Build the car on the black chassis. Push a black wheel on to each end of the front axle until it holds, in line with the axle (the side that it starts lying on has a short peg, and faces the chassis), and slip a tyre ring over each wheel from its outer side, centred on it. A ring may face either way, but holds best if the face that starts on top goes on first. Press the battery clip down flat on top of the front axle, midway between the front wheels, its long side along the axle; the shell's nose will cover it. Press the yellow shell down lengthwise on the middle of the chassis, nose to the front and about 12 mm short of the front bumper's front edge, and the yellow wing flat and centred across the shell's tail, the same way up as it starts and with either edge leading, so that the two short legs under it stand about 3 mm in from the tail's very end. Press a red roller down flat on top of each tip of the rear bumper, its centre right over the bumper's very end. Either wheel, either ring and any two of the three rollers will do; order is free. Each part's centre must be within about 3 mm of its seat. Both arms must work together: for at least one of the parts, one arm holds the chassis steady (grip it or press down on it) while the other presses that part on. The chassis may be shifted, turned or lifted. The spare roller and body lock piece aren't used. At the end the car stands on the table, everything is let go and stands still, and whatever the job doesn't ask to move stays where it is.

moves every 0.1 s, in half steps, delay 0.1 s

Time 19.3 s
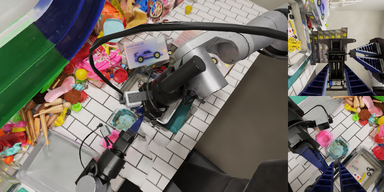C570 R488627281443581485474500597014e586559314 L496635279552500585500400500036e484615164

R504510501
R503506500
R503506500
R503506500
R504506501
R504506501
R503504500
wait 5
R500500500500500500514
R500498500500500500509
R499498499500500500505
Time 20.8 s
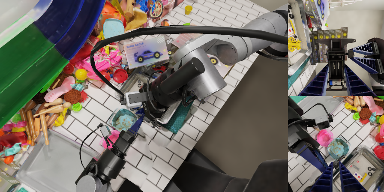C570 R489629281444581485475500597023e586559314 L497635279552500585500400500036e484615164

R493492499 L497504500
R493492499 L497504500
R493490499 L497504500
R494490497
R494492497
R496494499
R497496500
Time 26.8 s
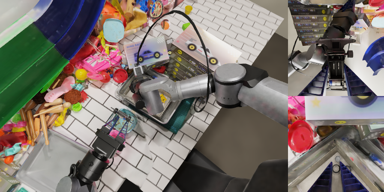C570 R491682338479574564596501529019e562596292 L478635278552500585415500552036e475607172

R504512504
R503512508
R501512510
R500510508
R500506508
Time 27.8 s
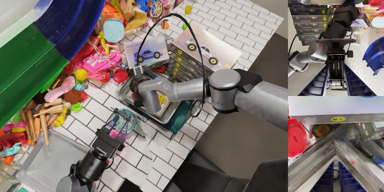C570 R490685340480574564596501528014e559597289 L478635278552500585415500552036e475607172

R503502500499500499487
R503500500
hold
R504502501
hold
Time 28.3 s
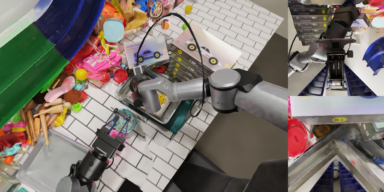C570 R490685340481574564596500529014e560597289 L478635278552500585415500552036e475607172

hold
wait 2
R497474494500496500490
R493446490500492500490
R489434480501482501490
R487432470500472503490
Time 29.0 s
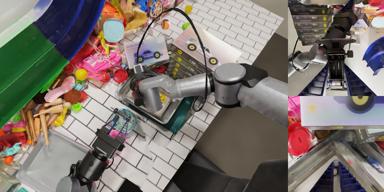C570 R490677339477574563594500534014e564594295 L478635278552500585415500552036e475607172

R493444470499472501490
R499448465500474500490 L500500500483500472490
R500444458500470500490 L500500500465500442490
R500452460499474501490 L499504499465500448490
R504454459499474501490 L501504499465500448490
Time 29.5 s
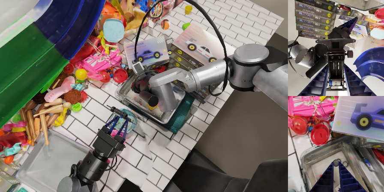C570 R490662330462574555583500556014e576587305 L478635278552500585421536549036e475607170

R507450451500470500490 L501502499461500438490
R506454458501474501490 L501504499468500448490
R504456453499474501490 L499504499468500448490
R504450451499472501490 L499502499461500438490
R501452456501474501490 L500502500466500449490e503504489
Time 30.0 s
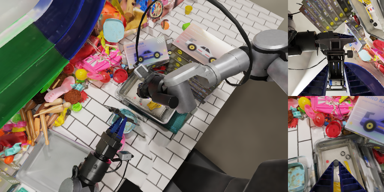C570 R493651319450575544566500575014e585580310 L478635278552500586458587526036e473606167

R503452455501472501490 L503500500466502449490e506506492
R504448451500470503490 L497498500463498438490
R503450458500474503490 L496500499468498448490
R503452455499474501490 L506502508484500476490
R504448451500472500490 L511500520
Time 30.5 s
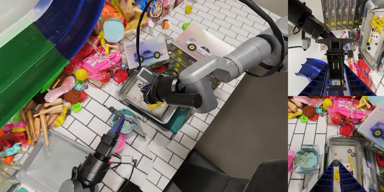C570 R495640307441575530546500589014e591571313 L479635279552500585500600500036e473606166

R503450458501474501490 L513500521
R503452455500474503490 L513504527e513512518
R504448451500472503490 L518504535e517514525
R501452456500474503490 L515498533
R497460458501476501490 L504500516
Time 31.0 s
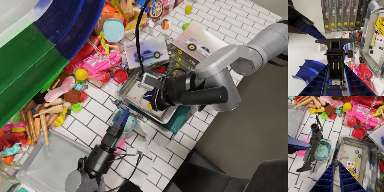C570 R497628295435575515523500597014e596563315 L484635286552500585500600500036e475607170

R494468458501478501490 L499502504
R493472462500482503490 L497504500
R494478472500486503490
R496482479501488501490
R493490482500490500490
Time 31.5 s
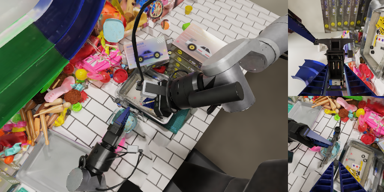C570 R496622286434575505507500600014e596560315 L484635287552500585500600500036e475608171

R489494483499492501490
R489498486499494501490
R490500487500494500490
R490500487501494501490
R492500489501494501490
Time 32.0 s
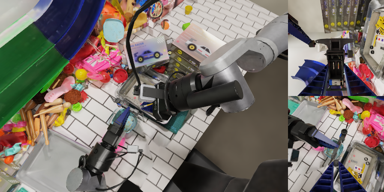C570 R494622283433575501502500600014e594560315 L484635287552500585500600500036e475607171

R492500489500494500490
R494500492
R496498496
hold
hold
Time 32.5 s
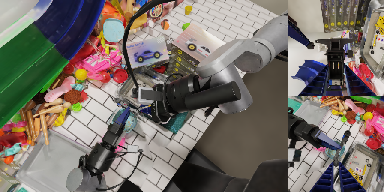C570 R493622282433575499499500600014e592560315 L484635287552500585500600500036e475607171

hold
R486506497
R475510497
R480506500
R490508501
R493514501
R496518501
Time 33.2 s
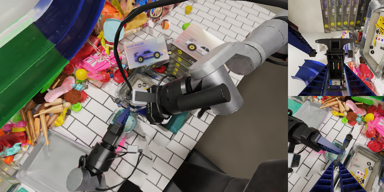C570 R489624281433574499499500600014e589562314 L484635287552500585500600500036e475607171

R500516500
R500514500
R500514500
R501516499
R501514499
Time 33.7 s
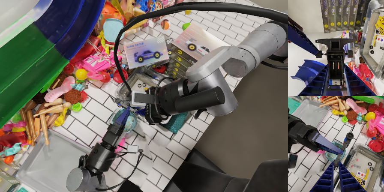C570 R488627282433574500499500600014e589564314 L484635287552500585500600500036e475607171

R503512497
R501506499
R503506497
R503506497
R503506497
R503504497
R503504497
R503504497
R501504499
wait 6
R501500499500498500514
R500500497500498500509
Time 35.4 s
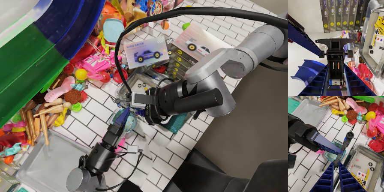C570 R488629281433574499499500600016e589565314 L484636286552500585500600500036e475607171

R499498499500500500505
R494490503 L503508500
R494492503 L503506500
R494490503 L501506499
R494490503 L501504499
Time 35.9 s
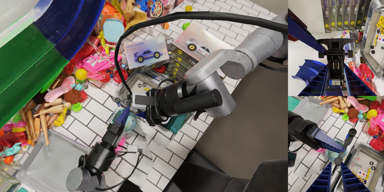C570 R489630281434575499499500600023e589565314 L484635287552500585500600500036e475607171

R494492503
R496494501
R499496501
hold
hold
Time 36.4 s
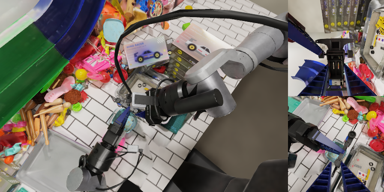C570 R488629281433574499499500600023e590564314 L484635287552500585500600500036e475607171

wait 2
R521484510499506499500
R542466517499510499500
R547480535499514496510
R545502548499518493510
R547512555497520492506
R532508535497512494500
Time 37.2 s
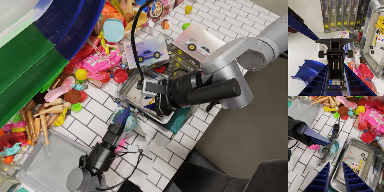C570 R500625291437577507512501599031e598560315 L484635287552500585500600500036e475607171

R517522537496514496500
R514540548496518493500
R517550559497522492500
R511534537497514494500
R503542528497514494494
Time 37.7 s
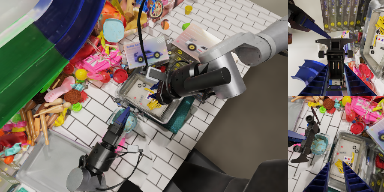C570 R503632303441580514526502597031e601561315 L484635287552500585500600500036e475607171

R494554537496518493494
R497564542496520490500
R499544533497514494500
R496546527497514494500
R489558534496518493500
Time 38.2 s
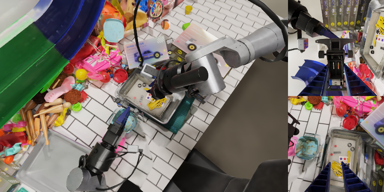C570 R500643312447582520539503592027e596567314 L484635287552500585500600500036e475607171

R490566538496520490500
R496546530499516493500
R496546527497514494500
R493558535496518493500
R491564540497520492500
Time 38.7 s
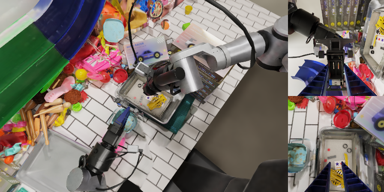C570 R497656320455586525553503585027e588574312 L484635287552500585500600500036e475607171

R494546525499514493500
R494544525497514494500
R491546528497516494500
R494544525497514494500
R494536520499510496500
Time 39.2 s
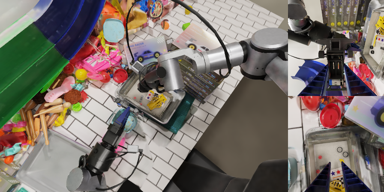C570 R494668328463588529564502577027e579581309 L484635287552500585500600500036e475607171

R496530518499510496500
R497522511499506496500
R499518507499504499500
R499518504499504499500
R500518503500504497500
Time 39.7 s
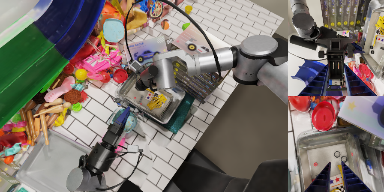C570 R493673331466589530568501573027e575584306 L484635287552500585500600500036e475607171

R500516500499504499500
R500514503499504499500
R500514503
R499514501499504499500
R500510500
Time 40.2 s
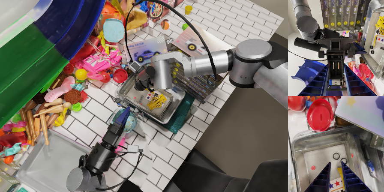C570 R492676332468589531570500571027e572585305 L484635287552500585500600500036e475607171

R500504497
R500502497
R500502497
R501502496
R500502494
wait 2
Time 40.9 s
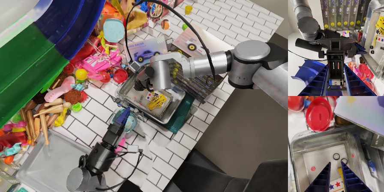C570 R492677332468590531571501571027e571586304 L484635287552500585500600500036e475607171

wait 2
R497514506500496497500
R493524510500492497500
R496516510
R499514507500498500500
R497518503
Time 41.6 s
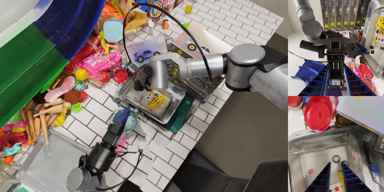C570 R491680333468590530568500573027e569587302 L484635287552500585500600500036e475607171

R501520501500498500500
R503518503
R503516503
R501514501500498500500
R503514500
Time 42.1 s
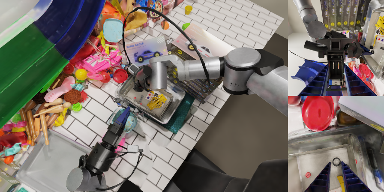C570 R491684334467590529567500574027e568589301 L484635287552500585500600500036e475607171

R503514500
R503510500500498500474
R503504500500498500474
R501502501500500500481
R501502501500500500481
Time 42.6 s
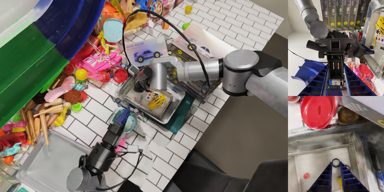C570 R491685334467590529566500575020e568589300 L484635287552500585500600500036e475607171

R501502501500500500481
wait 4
R496472499500498500490
R490442499501496501490
R489406489503484508490
R494390472503474511490
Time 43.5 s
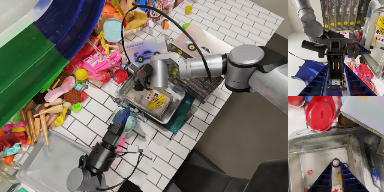C570 R490675333464589528562501578020e573585304 L484635287552500585500600500036e475607171

R507392453504472513490
R513396436504472513490
R524406431506472511490
R526408429506472511490
R528410427503470511490
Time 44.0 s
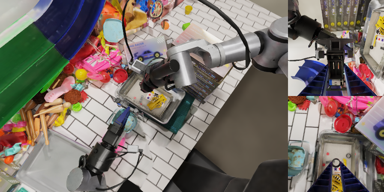C570 R495649318449583520540502592020e591572313 L484635287552500585500600500036e475607171

R527408428503472511490
R526410427504472513490
R524410425504472513490
R509418415507472513490
R493428405507472513490
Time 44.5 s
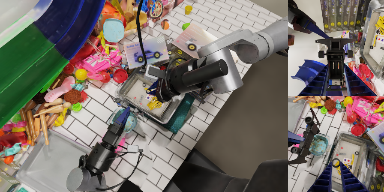C570 R501627298437577508516502599020e602561315 L484635287552500585500600500036e475607171

R485458428504478510490
R483484460503488506490
R484496473501492504490
R487498479500494503490
R490498482501496501490
